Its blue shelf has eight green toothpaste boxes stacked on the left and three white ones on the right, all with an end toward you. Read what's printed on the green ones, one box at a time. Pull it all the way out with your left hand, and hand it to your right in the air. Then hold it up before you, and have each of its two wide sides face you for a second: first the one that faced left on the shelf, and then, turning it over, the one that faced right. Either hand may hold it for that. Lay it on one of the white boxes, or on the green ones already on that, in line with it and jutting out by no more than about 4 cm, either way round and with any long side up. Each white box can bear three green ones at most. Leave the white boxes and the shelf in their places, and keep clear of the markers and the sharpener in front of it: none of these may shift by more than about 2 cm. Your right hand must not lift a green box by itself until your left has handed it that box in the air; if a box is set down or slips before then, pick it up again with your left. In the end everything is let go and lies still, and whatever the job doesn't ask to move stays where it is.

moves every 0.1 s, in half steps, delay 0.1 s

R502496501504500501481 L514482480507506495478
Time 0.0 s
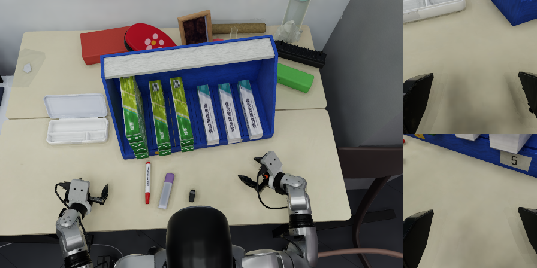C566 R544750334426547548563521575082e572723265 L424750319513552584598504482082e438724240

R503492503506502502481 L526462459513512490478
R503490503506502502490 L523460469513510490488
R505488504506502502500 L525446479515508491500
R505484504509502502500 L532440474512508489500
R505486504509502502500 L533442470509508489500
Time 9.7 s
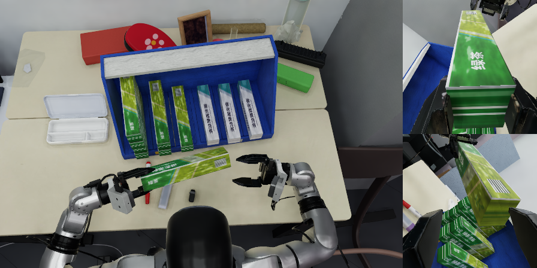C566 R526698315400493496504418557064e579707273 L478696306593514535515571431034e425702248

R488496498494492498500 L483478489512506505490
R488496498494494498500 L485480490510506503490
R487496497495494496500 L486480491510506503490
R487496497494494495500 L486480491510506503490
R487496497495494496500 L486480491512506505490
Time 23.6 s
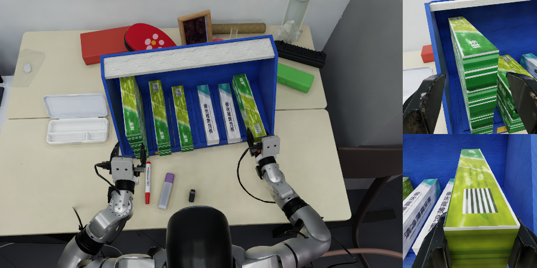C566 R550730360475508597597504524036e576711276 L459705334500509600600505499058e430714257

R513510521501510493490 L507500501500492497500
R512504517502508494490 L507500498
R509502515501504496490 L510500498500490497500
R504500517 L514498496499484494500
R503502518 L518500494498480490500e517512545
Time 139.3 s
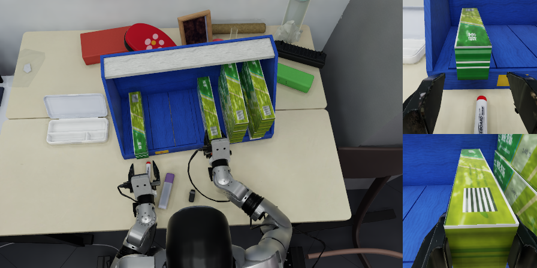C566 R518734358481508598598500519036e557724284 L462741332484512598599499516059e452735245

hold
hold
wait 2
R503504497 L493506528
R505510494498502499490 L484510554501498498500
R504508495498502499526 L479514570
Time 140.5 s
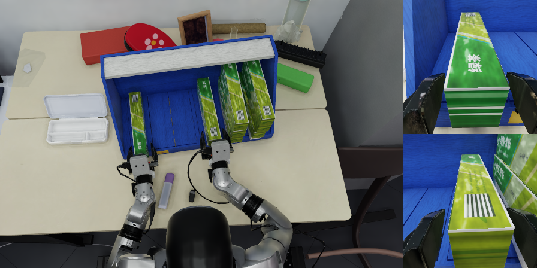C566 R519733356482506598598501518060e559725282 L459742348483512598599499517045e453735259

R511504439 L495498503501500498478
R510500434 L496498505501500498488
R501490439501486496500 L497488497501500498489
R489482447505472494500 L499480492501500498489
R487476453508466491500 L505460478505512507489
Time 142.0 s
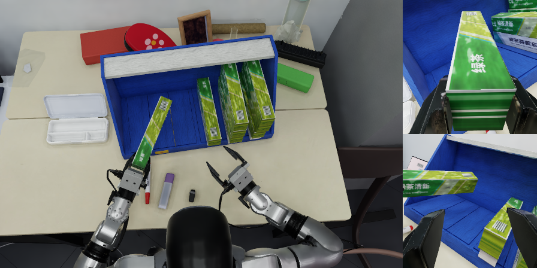C566 R518711330427492568567473569060e582705268 L466721330535505593589529465035e433719245

R521474484516472493500 L514426465522536518490
R521476484516472493500 L512428463520536519490
R523478485518474491500 L512430463520536519490
R524478486518474491500 L513434462520536519490
R524480486518474491500 L512436460522536518490
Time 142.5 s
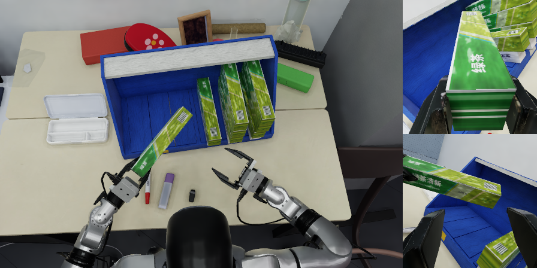C566 R519704325411488544545457578060e583700267 L470710321560504580570545445035e430712241

R524482486519476492500 L509440461520536519490
R523482488520476491500 L505444463520534519490
R523484488522476492500 L505448463520534519490
R520484488522476492500 L504450464520534519490
R519488487521476494500 L502454466520534519490
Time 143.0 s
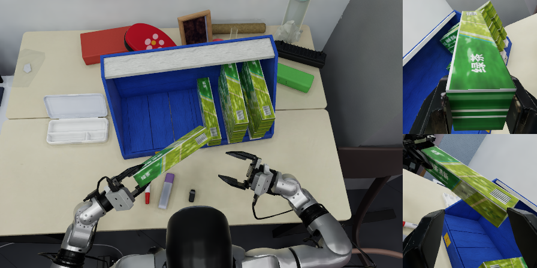C566 R520699319402489519522440577060e583700268 L473702311581507559543561434035e428707241

R516490490521478494500 L501458470520532516490
R517494498513488497500 L498466480514520509490
R516496500510492498500 L496470483512518507490
R513498500510492498500 L496472486512516507490
R511496499510490498500 L496472486512516507490
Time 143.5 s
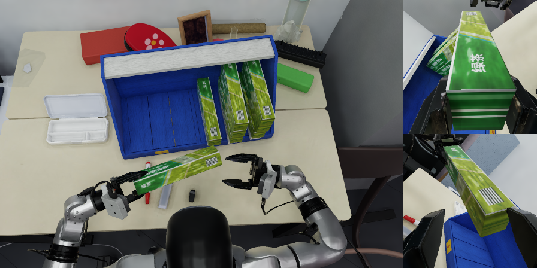C566 R520697315400492500506428569060e581702272 L475697305590513541520571433035e426704244

R512496502507494498500 L495476491509512505490
R510498503506494499500 L494476492511512506490
R509498502508492499500 L495476493511514506490
R507498501508490499500 L495478491511516506490
R507498501507492498500 L495480493509514505490
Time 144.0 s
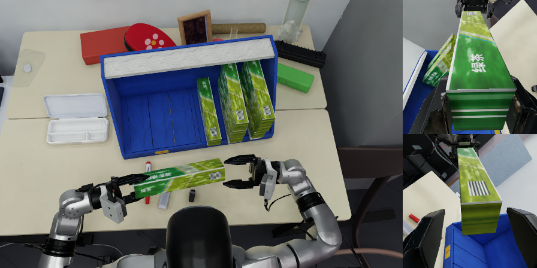C566 R520696313401496488496421561060e580703275 L476695301594519529505576436035e426702247

R509500505 L494482498506506499490
R511500509 L492484504
R510500510493506502500 L493486505502498494490
R510500510495506503500 L492486506504496495490
R508498509495506503500 L492486506504496495490
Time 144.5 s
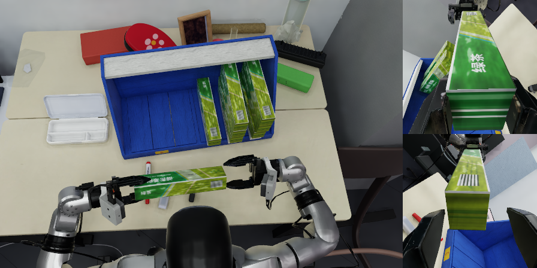C566 R520696312401497484493419558060e579704276 L476695300595520525500577437036e425701248

R508498509495506503500 L492486506504496495490
R508498509493506502500 L493486505
R505500507 L497490503
R502500504 L497494503
hold
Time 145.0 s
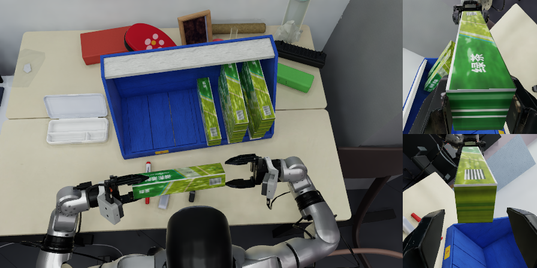C566 R521696313401496487495421561060e579704275 L475693301595518527502578438036e425701248

hold
hold
hold
R481498498 L520502504
R463494495501498498500 L539504506
R459496490 L541510507
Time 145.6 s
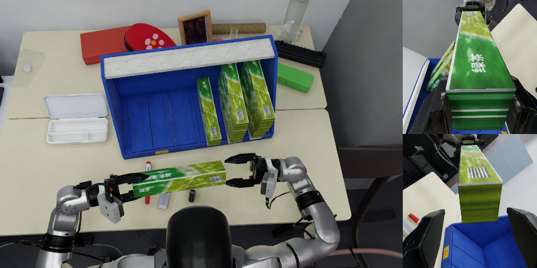C566 R518696313401495488496421561060e579704276 L478692302595517527503579439036e425700249

R465498492 L532512505
R479502494501498498465 L517510504
R487502494501498498465 L509508502
R492502494501498498479 L504506501
R494502495501498498489 L503506503
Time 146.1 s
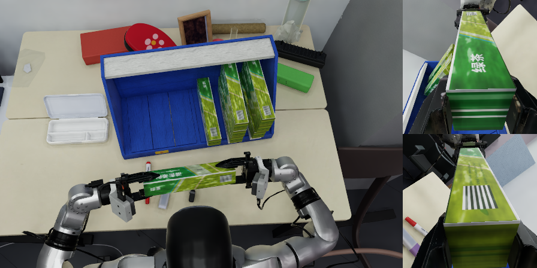C566 R515695313401497488496421561034e579704277 L481693302595518527503579438036e425699250

R494500495500496500491 L504504501499500502525
R492500494500496500491 L503504500499500502525
R499500494502496501491 L481504495497500503516
R508498499 L458504491
R503490503503512513490 L436498489500492500500
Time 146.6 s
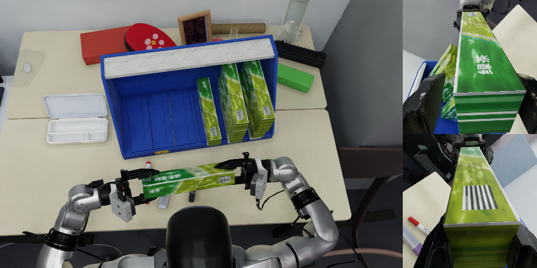C566 R514696312401498486493420560034e579704276 L479694302595518527503578437059e425700249

R495482503502522523490 L435498488501486498500
R490482500505520519490 L452498492502488501500
R490478500506520521490 L462502492503482503500
R491474505505522525490 L464510494500476503500
R491476505505522525490 L467516493499474504500
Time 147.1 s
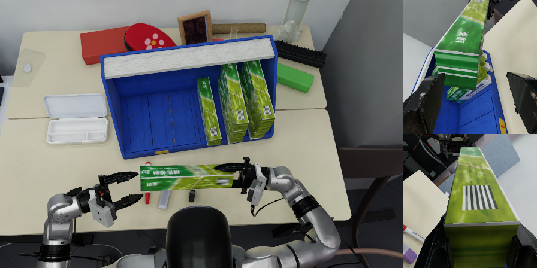C566 R514694313401483503515421560034e580707272 L468694300590516539513578438059e427703242

R487486494510518526490 L477512497501474506500
R488484495510520529490 L483514499500474503500
R491486495511514522490 L487510500500480503500
R491488492511514522490 L494506501500490503500
R489490491512516530490 L497504500
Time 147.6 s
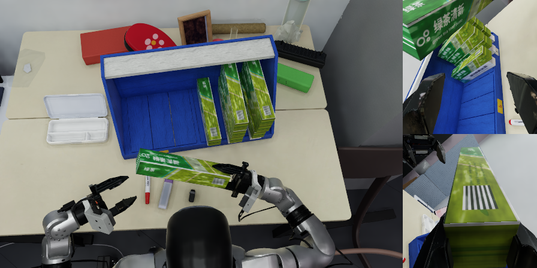C566 R512692312407466514536422552034e578714268 L465696300583517553521579442059e429706235

R491492492509512523490 L498506499
R492494491511512524490 L498506499
R492496488513514529490 L498506499
R493496489511510524490 L500506500
R495498491544528500490
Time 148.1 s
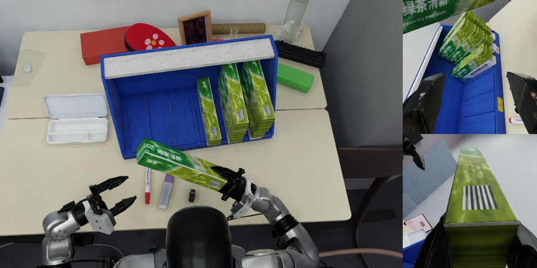C566 R510690311419445520558429541034e571724265 L464696300582518554521578442059e429706235

R498502496572550484490
R499502494594566476490
R498504496598570472490
R497504497599572470490e433540487
R495504496599572470490e434534490
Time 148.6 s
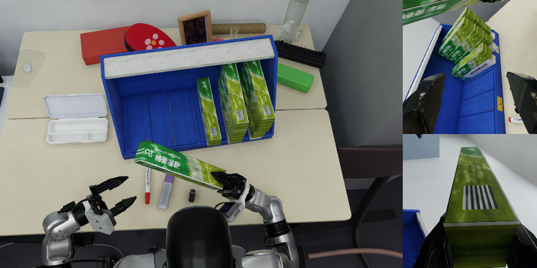C566 R511689308421443521548420464034e561732262 L465696300582518554521578442059e429706235

R496508499598572472490
R496510499598572469490
R496504499563548479490
R495502496530522488490
R495498493508502499490e505498497
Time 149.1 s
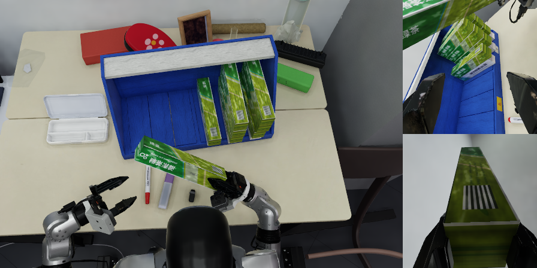C566 R510691307420445524508451413034e552736260 L465696300582518554521578441059e429706235

R495496493
R494496492
R494496492499496504490
R495498493
R495498496
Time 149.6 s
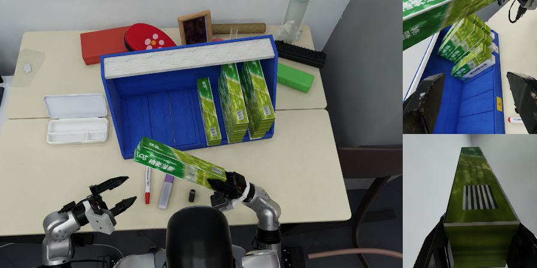C566 R510691307420444523509452413034e552736260 L465696300582518554521578441059e429706235

hold
hold
hold
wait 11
R500500500467476509490
R500500500432450517490
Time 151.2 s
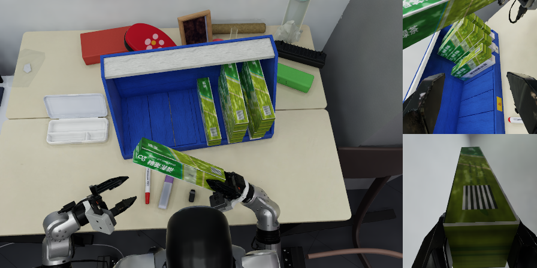C566 R509690307420444523512448415035e553736260 L465696300582518554521578441059e429706235

R503500497410432525490
R505498497405428528490
R504494495402428531490
R504494495401428530490
R504494498399430531490
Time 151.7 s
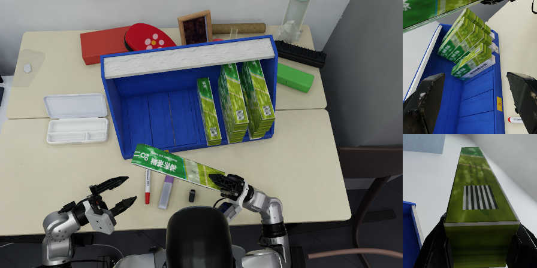C566 R510690308418447521551415485034e561732262 L465696300582518554521578441059e429706235

R504496501399430531490
R506496502399430531490
R504494501399430531490
R506490499401432533490
R506490499402432531490
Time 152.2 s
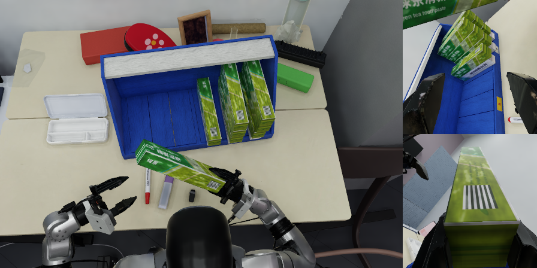C566 R509693311418447520549451572036e572723265 L465696300582518554521578441059e429706235

R506490499402432531490
R507490501403432530490
R507490501403434530490
R506488502405434531490
R506488499441458522490
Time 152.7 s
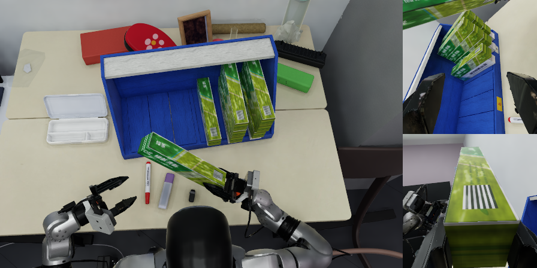C566 R508695311419446520505529596036e578714267 L465696300582518554521578441059e429706235

R506488499477482512490
R504488498
R506488499509502502490
R506488499509502502490
R506488499509502502490
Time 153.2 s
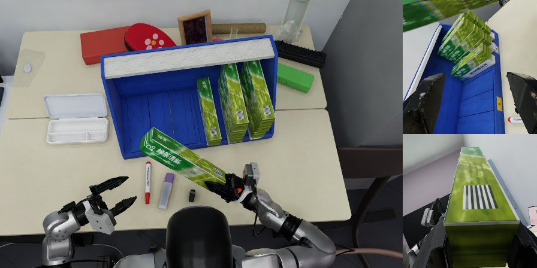C566 R508695310420444521495541591035e579712268 L465696300582518554521578441059e429706235

R504488501509502502490
R504492501506502499490
R502496501
hold
hold
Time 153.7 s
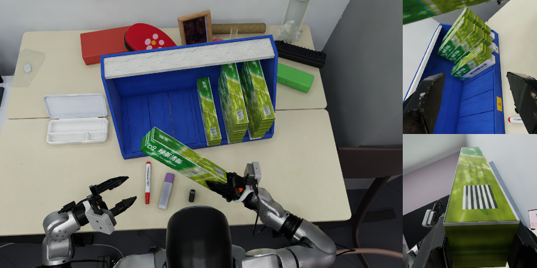C566 R508694311420443520495539592036e579712267 L465696300582518554521578441059e429706235

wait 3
R499510507501514493490
R501518514501530486490
R502524517501538480490
R502524520502540478490
R503526525502540478490
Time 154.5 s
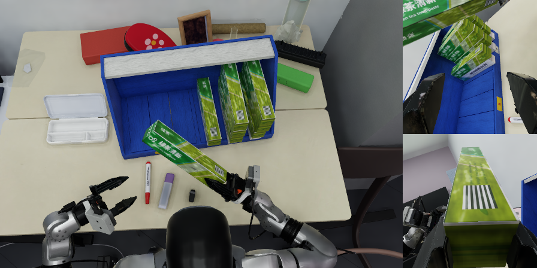C566 R509698314420453537519538590035e579713265 L465696300582518554521578441059e429706235

R503528528502540478490
R502532533502538478490
R502534533499538479490
R502538538498538477490
R503540541495536475490
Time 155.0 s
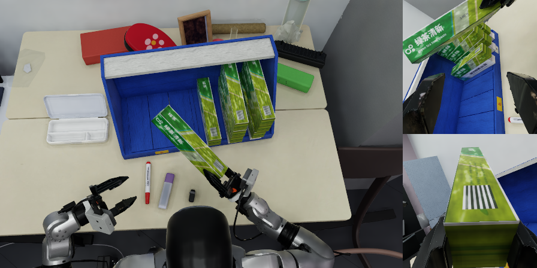C566 R511704322429465560551532580036e578715265 L465696300582518554521578441059e429706235

R503538547495536475490
R505538548493536474490
R507536552493536474490
R508534553492534472490
R510532557490534474490
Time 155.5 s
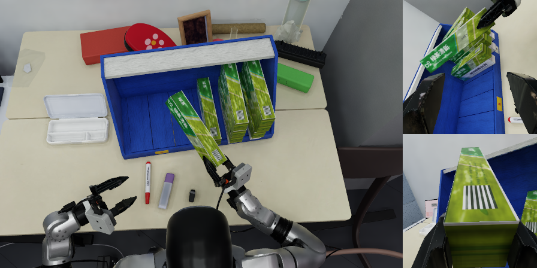C566 R514711333443480580576523561036e574718269 L465696300582518554521578441059e429706235

R510532560489534476490
R510532560487534474490
R513532560486534473490
R513530560486534473490
R512528554485530477490
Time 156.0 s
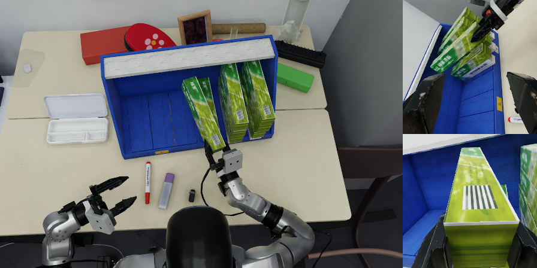C566 R516715346463495593592512537036e569719278 L465696300582518554521578441059e429706235

R509522536488522483490
R509520530490518484490
R507514529491518485490
R506512528493516486490
R507510524493514489490
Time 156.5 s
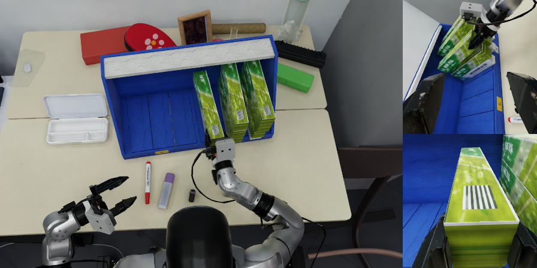C566 R518719353477506597597503523036e563719284 L465696300582518554521578441059e429706235

R504508517495510491490
R500506513497506495490
R498508512
R497508513
R497506516
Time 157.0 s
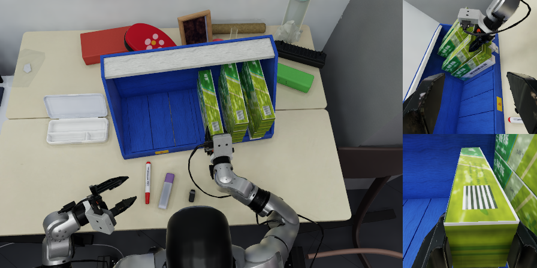C566 R519722356482511598598501518036e561719286 L465696300582518554521578441059e429706235

R497498510
R498496506
R496494502
R496494502
R497494500
R497492500
R497494500
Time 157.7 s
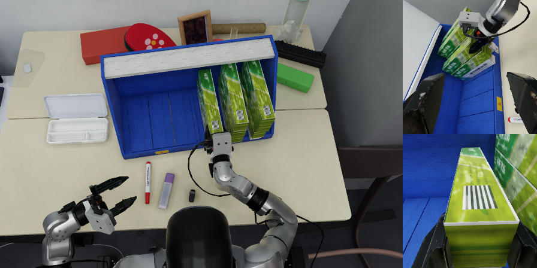C566 R518722357482510598598501518036e560719287 L465696300582518554521578441059e429706235

R499494502
hold
hold
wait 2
R502506501
R503512500
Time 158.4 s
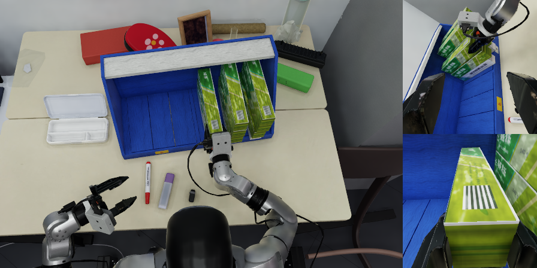C566 R518722358482509598598500518036e560719287 L465696300582518554521578441059e429706235

R503510500502500501526
R503508500500498500526
R504508493498498499516
R505514484
R508512465
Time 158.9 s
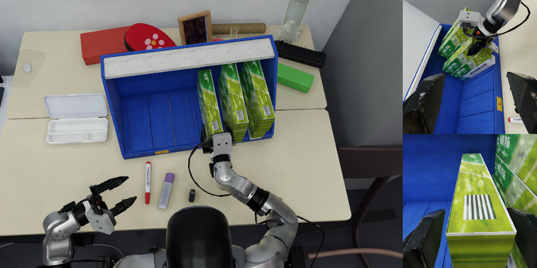C566 R518721357481507598598500519060e561720286 L465696300582518554521578441059e429706235

R509508451
R505508463
R502504466
R507506467
R506508464
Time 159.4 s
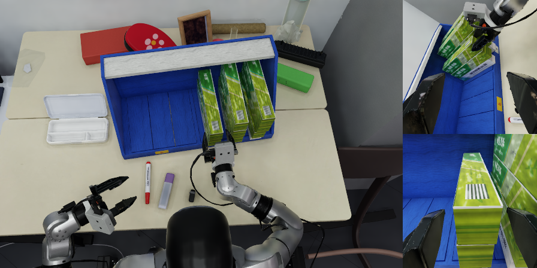C566 R520720349481506598598500519060e564720283 L465696300582518554521578441059e429706235

R505508468
R505510478
R505502475
R506494471
R506498477494500501500
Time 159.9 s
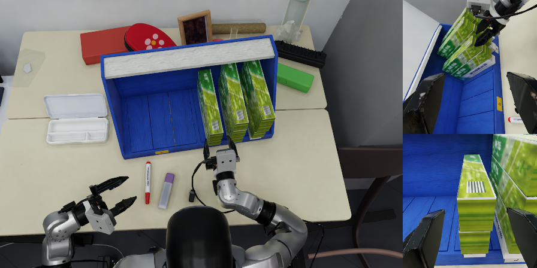C566 R521718344481505598598500519060e566720281 L465696300582518554521578441059e429706235

R505508488494502501500
R504514495493502499500
R504516495493502499500
R503516497494500498500
R503514497
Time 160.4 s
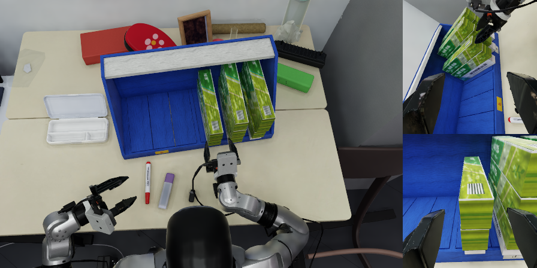C566 R521717342481506598598501519060e567720280 L465696300582518554521578441059e429706235

R501512498
R501510498
R501506498
R501504498
hold
